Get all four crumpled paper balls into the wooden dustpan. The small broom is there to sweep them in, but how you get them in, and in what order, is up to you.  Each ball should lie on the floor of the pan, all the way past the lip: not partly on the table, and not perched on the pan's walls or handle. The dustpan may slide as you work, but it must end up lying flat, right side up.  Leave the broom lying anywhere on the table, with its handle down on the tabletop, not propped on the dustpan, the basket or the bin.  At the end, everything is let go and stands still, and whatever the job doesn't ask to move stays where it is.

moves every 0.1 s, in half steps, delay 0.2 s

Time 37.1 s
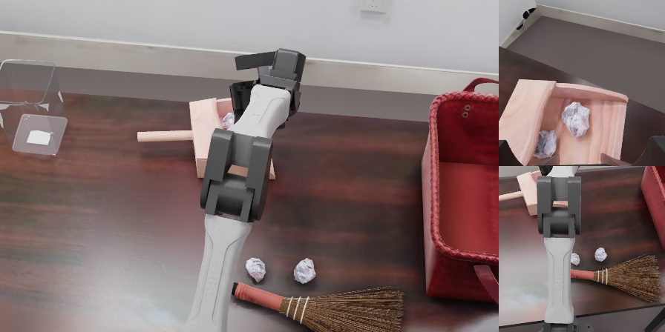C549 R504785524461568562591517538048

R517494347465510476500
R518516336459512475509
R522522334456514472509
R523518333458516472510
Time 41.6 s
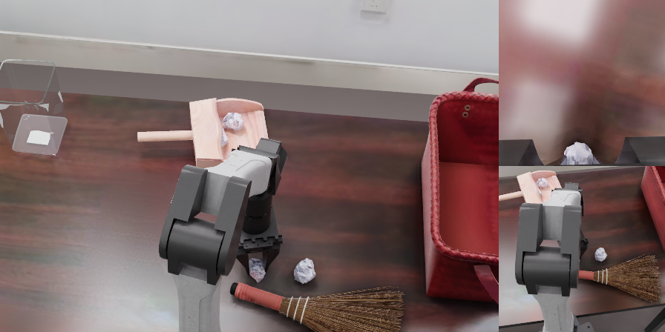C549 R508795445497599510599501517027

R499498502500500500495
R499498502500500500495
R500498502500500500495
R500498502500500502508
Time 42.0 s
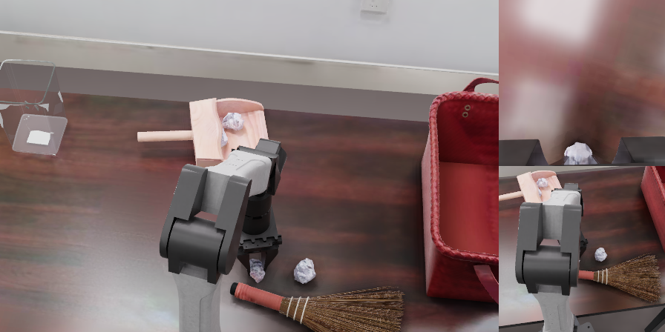C549 R507795445497600509599501517022

hold
hold
hold
hold
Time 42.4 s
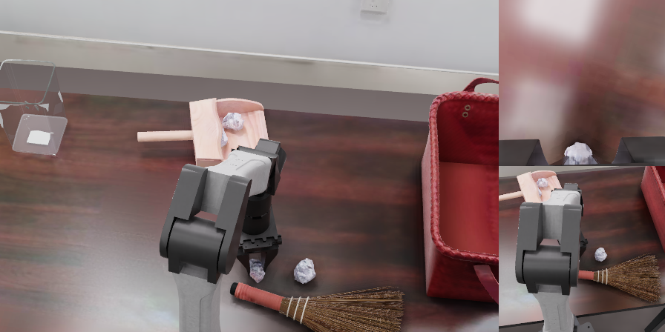C549 R507796445497600509598501517022

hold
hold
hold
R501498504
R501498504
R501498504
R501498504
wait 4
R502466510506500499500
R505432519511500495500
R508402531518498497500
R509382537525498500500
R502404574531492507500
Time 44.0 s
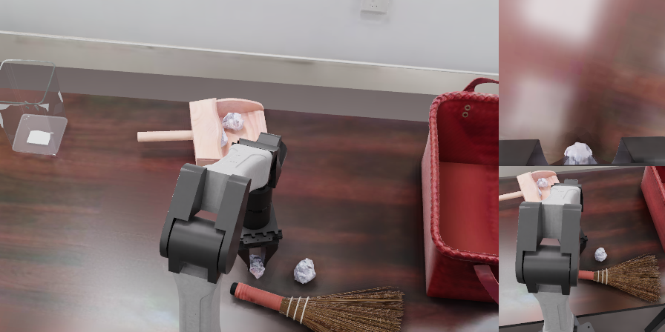C549 R507791446496600508598502517022

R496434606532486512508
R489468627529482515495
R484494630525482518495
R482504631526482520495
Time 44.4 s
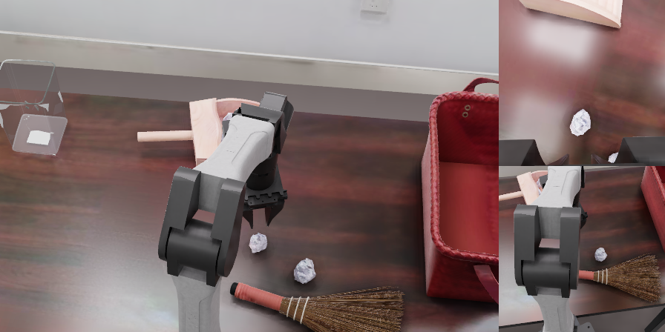C549 R509775460493597524598501521021

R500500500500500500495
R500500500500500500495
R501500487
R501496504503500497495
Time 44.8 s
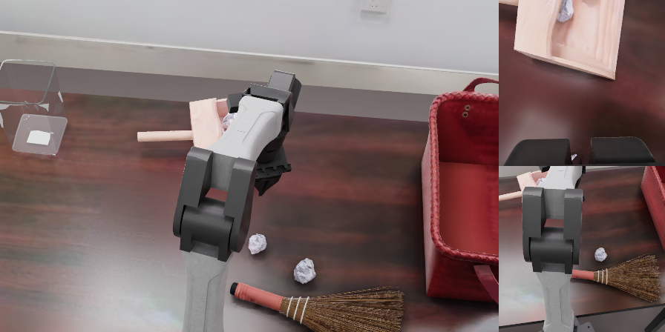C549 R509776474485594531596506527003

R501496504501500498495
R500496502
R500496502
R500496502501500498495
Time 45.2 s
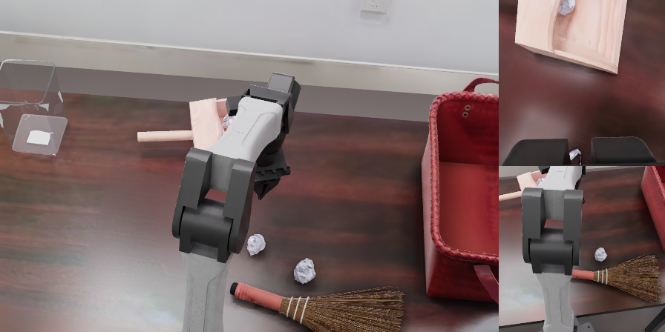C549 R509776473485594530596506526006

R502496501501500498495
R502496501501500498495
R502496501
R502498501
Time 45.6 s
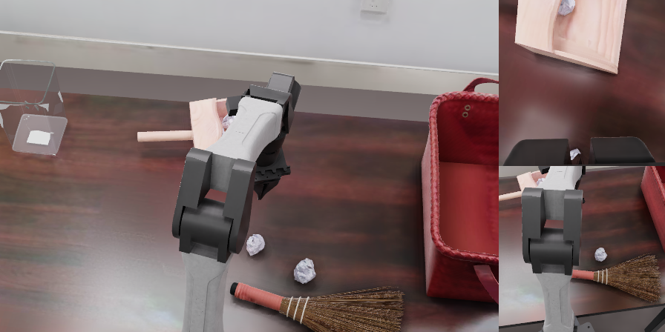C549 R509776473485594531596506526000

R502498485495502495538
R502498468487504491538
R499498438474504486540
R498498418465506482535
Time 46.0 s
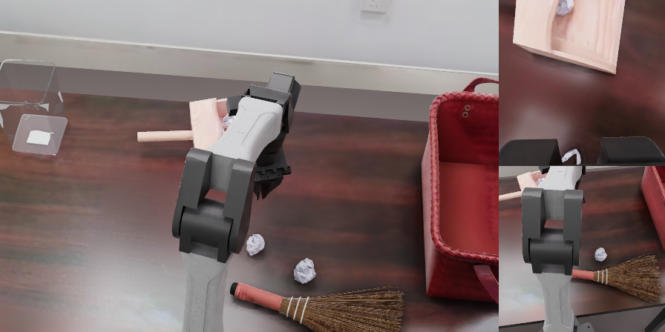C549 R509776473487595530596505526019

R496496429471506483519
R500494444480506485506
R500496459487506491500
R495500466490504494500
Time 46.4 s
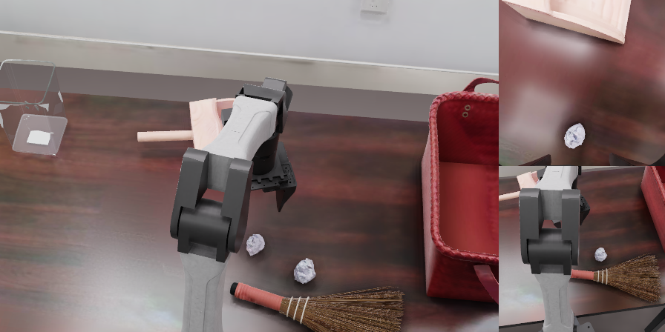C549 R509776464493599515597503525067

R491502473493504498500
R489502474494504500500
R489502474494502501500
R487502474494502501500
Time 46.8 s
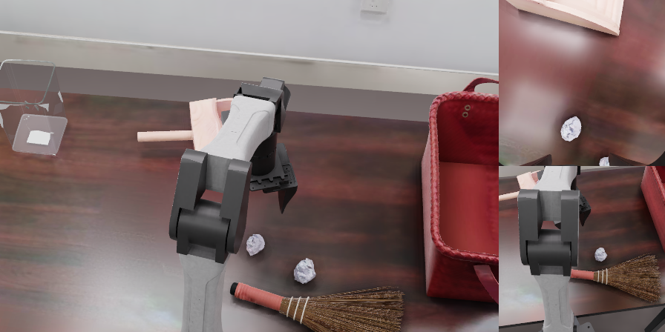C549 R510776462497599513597499524066

R489502482
R494502491
R497502495
hold
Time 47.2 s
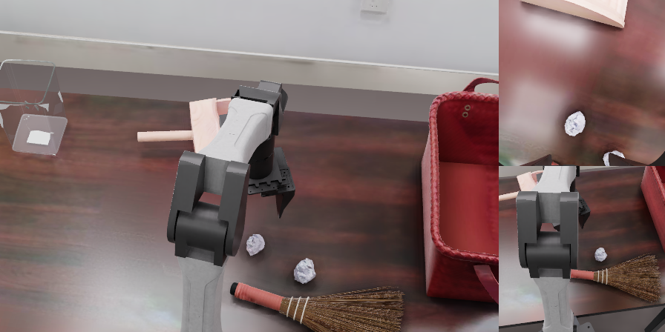C549 R509776460497599511597500523066

hold
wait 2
R499510494498518500500
R495522487498534500500
R495546487496560501495
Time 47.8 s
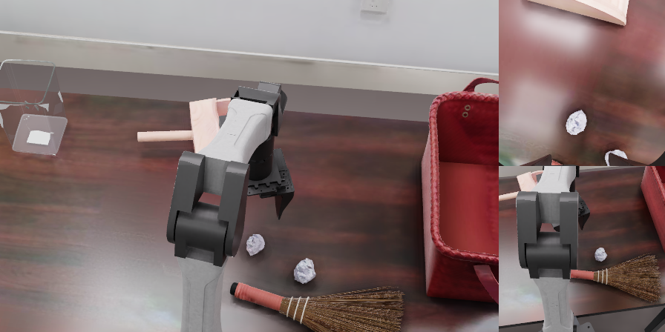C549 R509776459497599510598501522066

R497564488494578501495
R500562492494572501495
R502556493493560504495
R506568500492538502495
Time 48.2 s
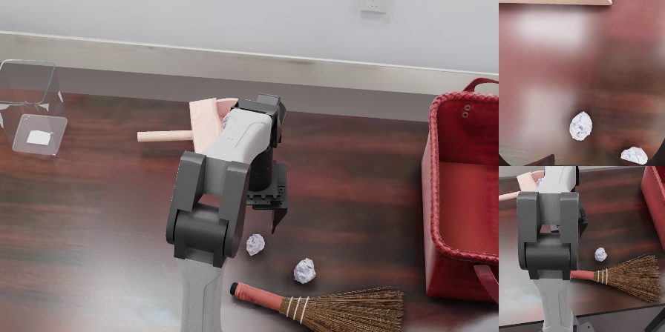C549 R507782457500600509600501497060

R507586504492524502500
R506584499490514502495
R506570492491508504495
R504536501496504501495
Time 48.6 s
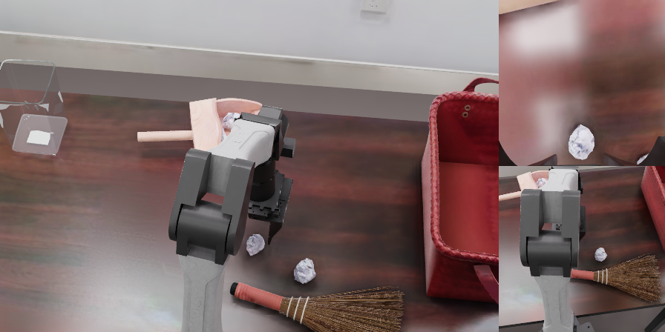C549 R507790458502600510598501478053

R504516507500500500495
R504512507500500500495
R504512507500502500495
R505512505498502500495
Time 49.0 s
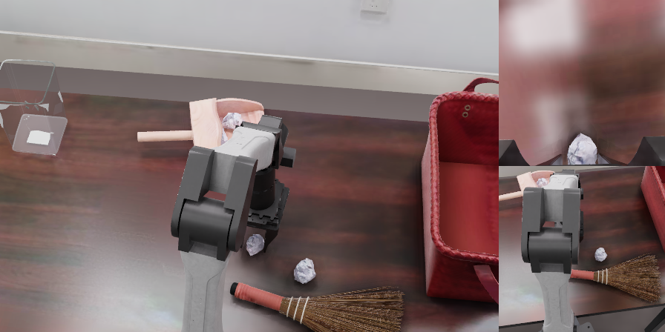C549 R507794458501600509597501477041

R505512505498502500495
R505512505498502500495
R505512505498502500495
R505512505498500500495
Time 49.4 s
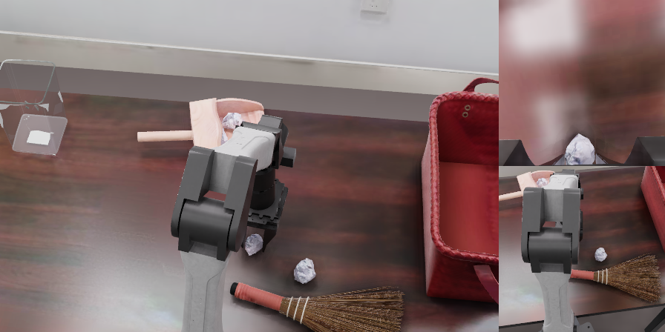C549 R507794458502600509597501477032

R505510505498500500495
R503506505500500500495
R503504505500500500495
R503500505502500500495
